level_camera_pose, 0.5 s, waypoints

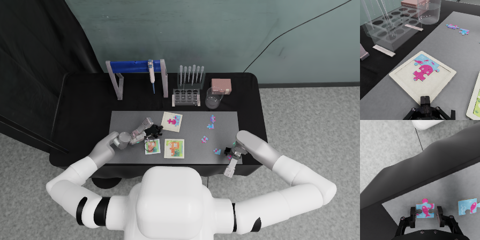R 286 1171 268, 0 100 0, -91 0 41, 37. L -102 1169 427, 73 47 50, 56 0 -83, 0. Camera 1186, 1 93 38, 100 -1 0
R572793317500600500409500541037 L475792357573547550556500417000

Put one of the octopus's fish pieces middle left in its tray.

R572793317500600500409500541021 L474793357573547550556500417000
